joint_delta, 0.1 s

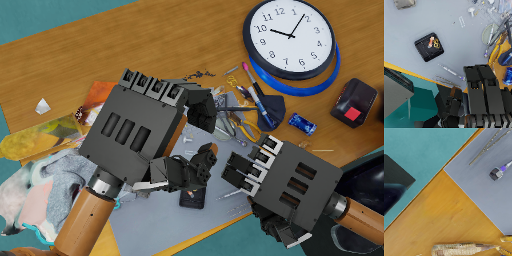R joints 150 -71 10 75 125 27 102, 522 -48 67, 15 5 -99, -92 -36 -16, 61, tips -96 -72 151, -110 -133 153, -86 -152 152, -37 -90 42, -18 -109 35. L joints -120 -65 -68 99 28 -22 90, 588 58 251, -11 -71 -70, 99 -3 -13, 33, tips -96 78 145, -91 108 145, -68 126 143, -37 90 42, -19 109 35. Camera 444 150 760, 29 -12 -95, -10 -99 10

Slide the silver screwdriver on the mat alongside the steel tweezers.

R511524501531536500476499t500500500r500500500l500500500 L500500500500500500500499t500500500i500500500m500500499r500500501l500500500
